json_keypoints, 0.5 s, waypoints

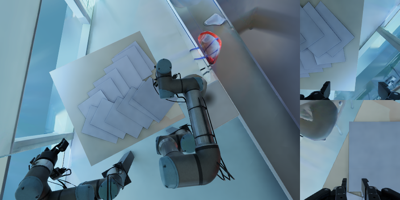R 441 -326 189, 0 0 -100, -39 92 0, 30. L 370 338 419, 45 1 -89, 0 100 1, 88. Camera 244 -137 1286, 11 -6 -99, -49 -87 0
{"right": {"points": [440.7, -326.0, 309.2, 451.1, -349.3, 189.3, 431.4, -303.0, 189.1]}, "left": {"points": [315.9, 337.3, 526.4, 369.7, 391.8, 419.4, 369.7, 284.2, 418.8]}}

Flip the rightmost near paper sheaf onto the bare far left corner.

{"right": {"points": [391.5, -354.7, 157.7, 401.4, -377.6, 37.8, 382.1, -331.7, 37.7]}}
